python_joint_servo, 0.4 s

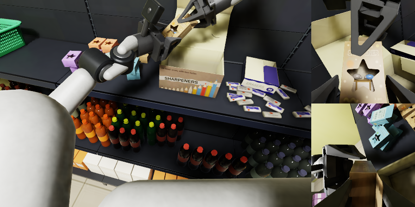R joints -86 29 -56 -57 79 66 -60, 567 -31 215, -1 86 -51, 60 -40 -69, 28. L joints -16 44 -16 -139 34 22 -15, 544 3 190, 60 -80 0, -76 -58 -29, 63. Torso joints 702. Base. Camera 67 58 386, 69 -1 -73, -1 -100 0
right.servo_j([-1.501, 0.504, -0.975, -0.996, 1.377, 1.148, -1.055])
right.gripper.move(0.028)
left.servo_j([-0.272, 0.771, -0.277, -2.420, 0.585, 0.378, -0.268])
left.gripper.move(0.063)
torso.move(0.702)
base.move(0.000, 0.000, 0.000)

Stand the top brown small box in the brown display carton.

right.servo_j([-1.522, 0.476, -0.944, -0.914, 1.186, 1.168, -1.222])
right.gripper.move(0.025)
left.servo_j([-0.235, 0.849, -0.170, -2.479, 0.693, 0.397, -0.268])
left.gripper.move(0.064)
